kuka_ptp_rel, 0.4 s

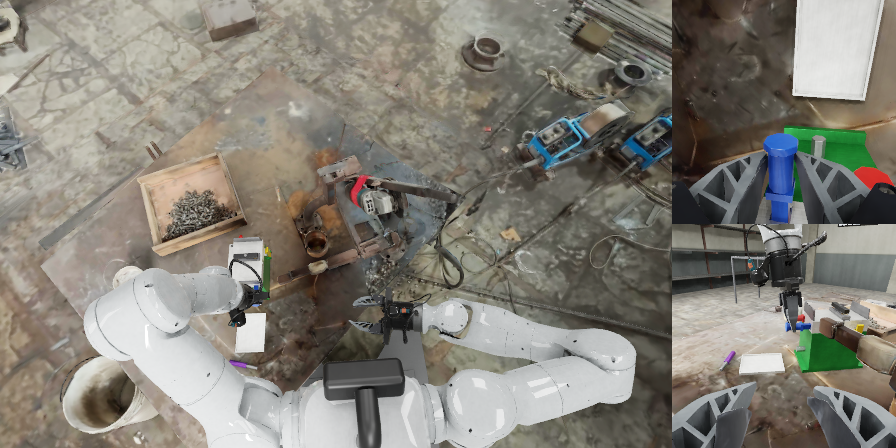R joints -17 -11 -31 -130 48 -20 15, 232 -20 200, 16 96 -25, 99 -16 0, 42. L joints 124 67 -74 -125 27 -10 7, 301 273 132, 12 -17 -98, 0 99 -17, 18. Camera 51 39 1213, 41 -2 -91, -5 -100 -1

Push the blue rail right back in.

R: GRIP(41.8)
L: PTP_REL {A1 -0.14, A2 -0.03, A3 0.11, A4 -0.32, A5 0.04, A6 0.11, A7 -0.06}
L: GRIP(27.9)
